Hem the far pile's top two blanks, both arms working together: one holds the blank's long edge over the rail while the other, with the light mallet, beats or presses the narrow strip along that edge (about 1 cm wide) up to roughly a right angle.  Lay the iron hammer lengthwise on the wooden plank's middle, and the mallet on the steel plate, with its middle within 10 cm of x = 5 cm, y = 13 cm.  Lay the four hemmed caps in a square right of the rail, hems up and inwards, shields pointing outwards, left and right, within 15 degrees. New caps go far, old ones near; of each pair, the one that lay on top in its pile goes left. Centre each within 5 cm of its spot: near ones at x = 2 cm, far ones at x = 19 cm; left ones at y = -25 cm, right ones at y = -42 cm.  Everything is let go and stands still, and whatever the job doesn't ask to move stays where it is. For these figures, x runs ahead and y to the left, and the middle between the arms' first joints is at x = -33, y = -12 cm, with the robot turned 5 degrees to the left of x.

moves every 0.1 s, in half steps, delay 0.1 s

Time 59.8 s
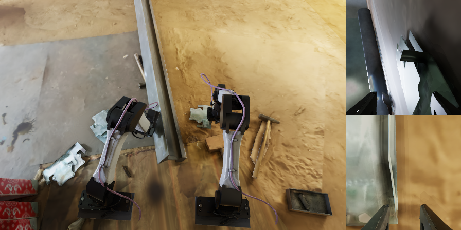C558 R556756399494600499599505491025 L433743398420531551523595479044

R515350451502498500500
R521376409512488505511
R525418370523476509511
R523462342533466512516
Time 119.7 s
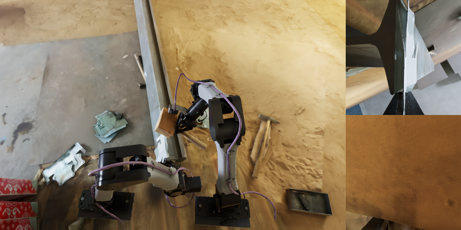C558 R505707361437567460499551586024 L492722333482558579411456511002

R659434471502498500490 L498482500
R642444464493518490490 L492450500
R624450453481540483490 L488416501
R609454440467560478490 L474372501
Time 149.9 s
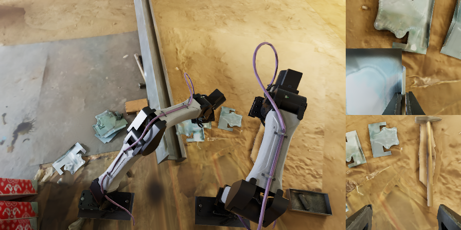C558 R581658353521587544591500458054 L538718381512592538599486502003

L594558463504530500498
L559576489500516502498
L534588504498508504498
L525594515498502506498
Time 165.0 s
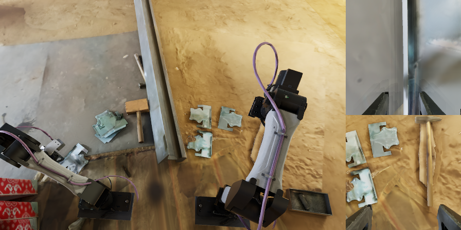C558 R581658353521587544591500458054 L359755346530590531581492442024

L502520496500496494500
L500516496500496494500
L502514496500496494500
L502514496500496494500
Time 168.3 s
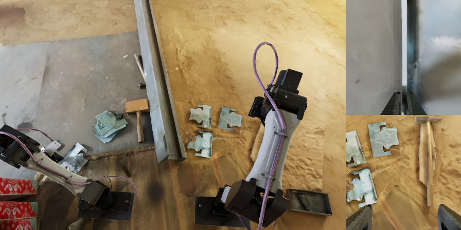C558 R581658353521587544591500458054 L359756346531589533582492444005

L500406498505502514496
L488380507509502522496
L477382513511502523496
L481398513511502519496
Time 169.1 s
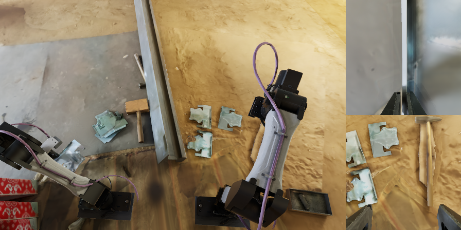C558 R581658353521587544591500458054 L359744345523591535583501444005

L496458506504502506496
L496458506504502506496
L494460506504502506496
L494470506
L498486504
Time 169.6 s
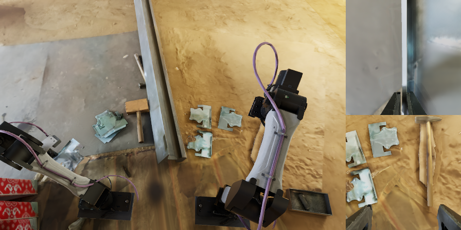C558 R581658353521587544591500458054 L359740345521591535583503444005

L500496502
L498498504
L498498504
L496498504
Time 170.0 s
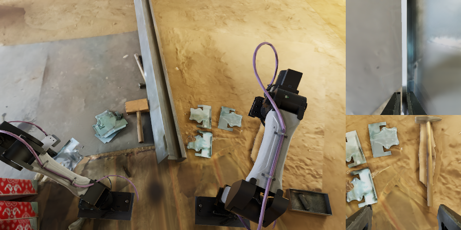C558 R581658353521587544591500458054 L359739345521591535582503443005

L496498502
L496498504
L496498504
L498498504
L496498502
L496498502
L507490516498498500496
L520482527496498500496
L549460557488494499496
L575442580480492497496
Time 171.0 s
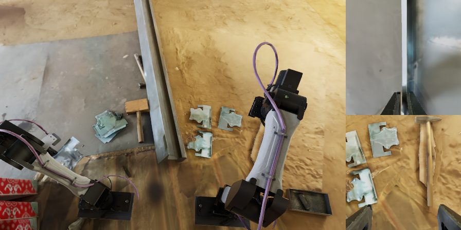C558 R581658353521587544591500458054 L360737348521591535582503443005

L601434589474488497496
L613436582470482498496
L614442572468476500496
L614446566468472502496
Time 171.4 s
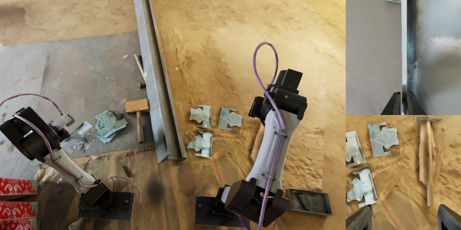C558 R581658353521587544591500458054 L377725365522593528580499440005

L617452558472470506496
L621456553476468509496
L625460547481468511496
L625462549485468513496
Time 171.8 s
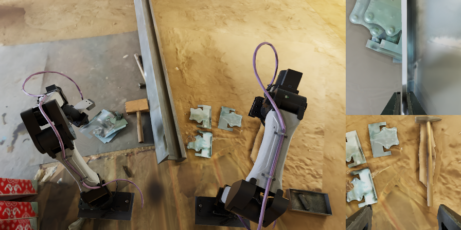C558 R581658353521587544591500458054 L400717378520596519583494444005

L625468545489468515496
L627472543493468514496
L628474539497468514496
L630476541501466516496
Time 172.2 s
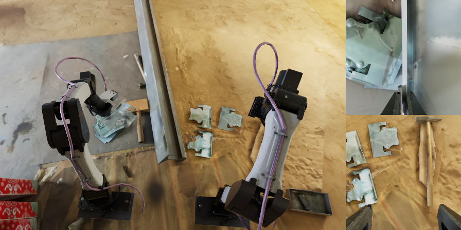C558 R581658353521587544591500458054 L426712385516598515586494449005

L632480537505466514496
L634486533507466512496
L634496525507466512496
L636504525507466512496
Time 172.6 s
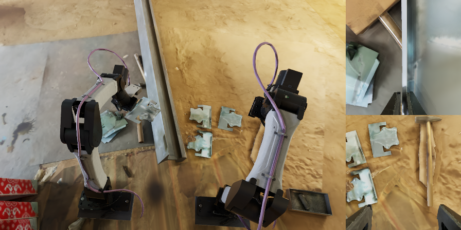C558 R581658353521587544591500458054 L453707389512598517589497454005

L637518518507466510496
L637526512508466508496
L636530502510468505496
L638528502514468505496
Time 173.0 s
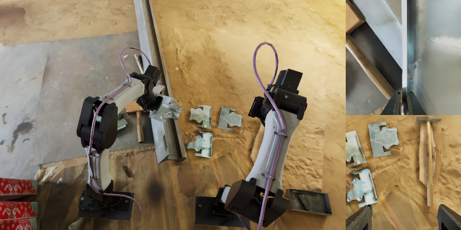C558 R581658353521587544591500458054 L481706389511597520592498460005

L640528500516468501496
L642528498518468499496
L640532488518468497496
L639536480520468495496
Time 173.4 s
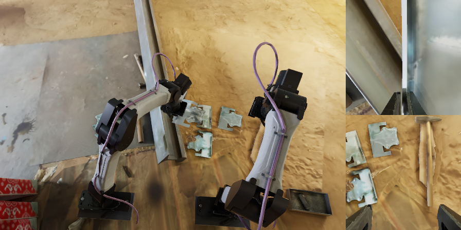C558 R581658353521587544591500458054 L507708383511597523594498466005

L639538470520468493496
L638540468522470491496
L634540459521470487496
L627540449521470483496
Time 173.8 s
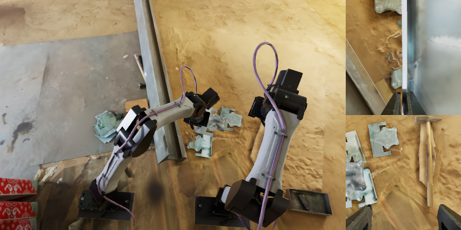C558 R581658353521587544591500458054 L531712373514595528596494471005

L621544441519470481496
L621546441519470479496
L598562467517472485496
L572578490516474491496
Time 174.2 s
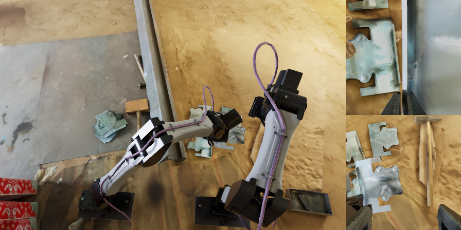C558 R581658353521587544591500458054 L552718357520593532596487477005

L539600518512476501496
L514614539510478507496
L505622546511482511496
L500624544511486511496
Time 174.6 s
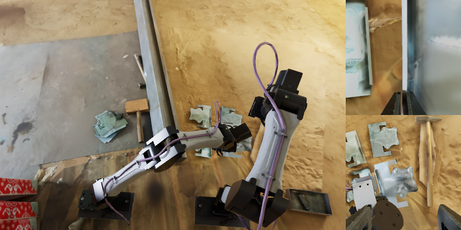C558 R581658353521587544591500458054 L560731353519593532597486481005

L496604542511488511496
L494584538513488509496
L492564535512488507496
L490554533512490507496
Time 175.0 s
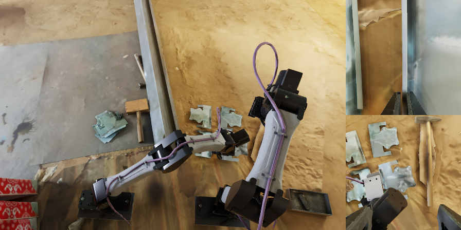C558 R581658353521587544591500458054 L561745355515594531598490483005

L486548529512490507496
L484546529512490507496
L481540527512490507496
L484534529512490507496
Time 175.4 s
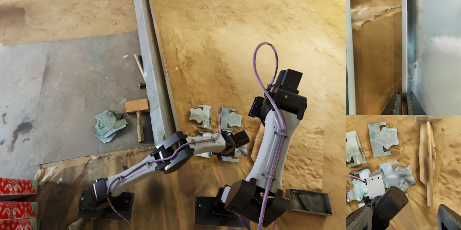C558 R581658353521587544591500458054 L562749355514594531598491483005

L484528529512490505528
L486526529512490505528
L481528527512490505521
L481528527512490505500
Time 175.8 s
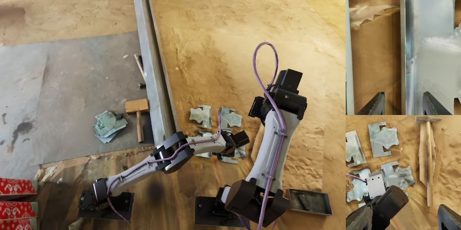C558 R581658353521587544591500458054 L562749355514594531598491484031

L483526525510492505500
L483524517508494506500
L488516509506498506500
L496504502
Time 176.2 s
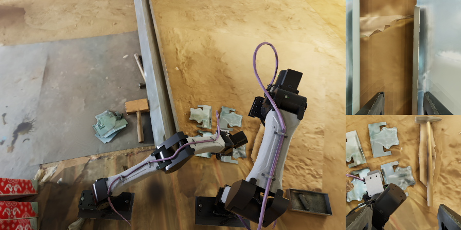C558 R581658353521587544591500458054 L560752358511593535599493487032

hold
L500500496
L500502494
L500502494
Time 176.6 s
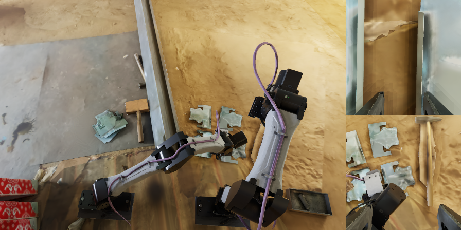C558 R581658353521587544591500458054 L560753359510592537599494487032

L500502494
L500500496
hold
L500492496
L502482494498500498500
L502458494500500496500
L504432498500500492500
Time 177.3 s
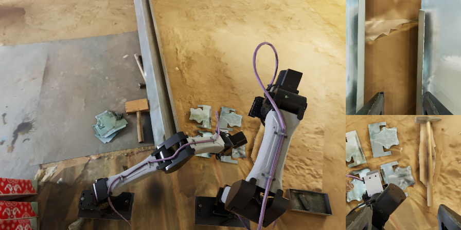C558 R581658353521587544591500458054 L559753359510592537599495487032

L500390494501500488500
L497354490503502484500
L485322479505502482500
L479308475507504478500
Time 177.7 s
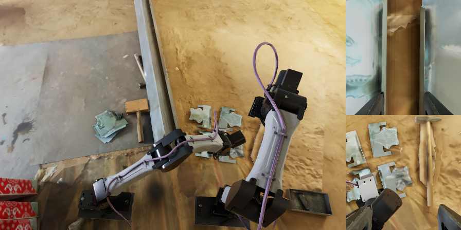C558 R581658353521587544591500458054 L554745357508593536599496487032

L454324466505504480500
L438346461503504484500
L418370459501502488500
L407382457501502490500
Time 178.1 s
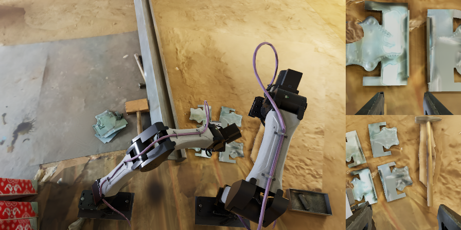C558 R581658353521587544591500458054 L543722352512592538599492487032

L402392459501502490500
L404394461501504488500
L430414470501504490500
L449434479500504492500
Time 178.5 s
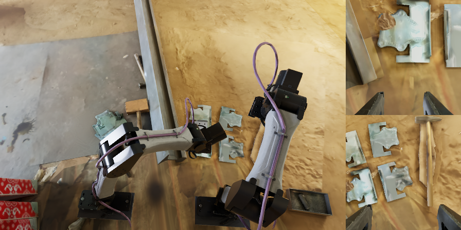C558 R581658353521587544591500458054 L527707344514591539599490486032

L475460491500502494500
L486478495
L496480496
L500478498498502494500
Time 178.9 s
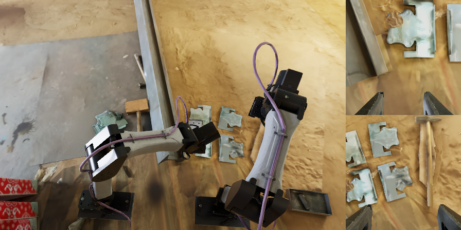C558 R581658353521587544591500458054 L522703343515591539598490486032

L500478498498502494500
L500478498500502494500
L502482500
L502490500
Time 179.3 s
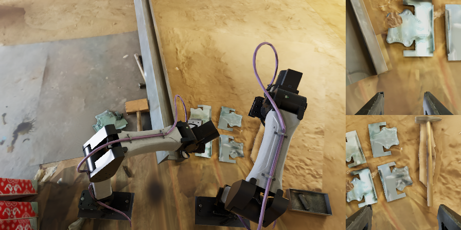C558 R581658353521587544591500458054 L522701343517591539598488486032

hold
hold
hold
hold
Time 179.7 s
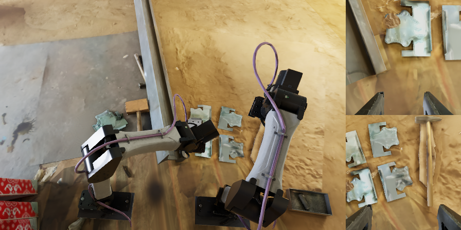C558 R581658353521587544591500458054 L522700342518590539598487485032

hold
hold
hold
hold
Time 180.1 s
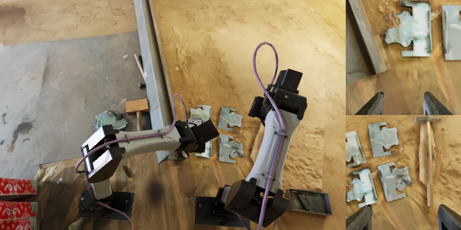C558 R581658353521587544591500458054 L522700342518590539598487485032

hold
hold
hold
hold
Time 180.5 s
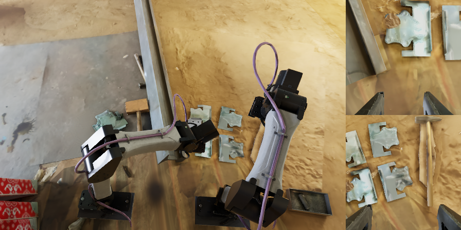C558 R581658353521587544591500458054 L522700342518590539598487485032

hold
hold
hold
hold
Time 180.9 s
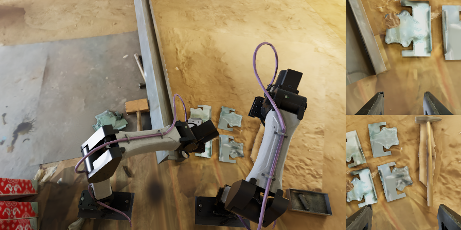C558 R581658353521587544591500458054 L522700342518590539598487485032

done
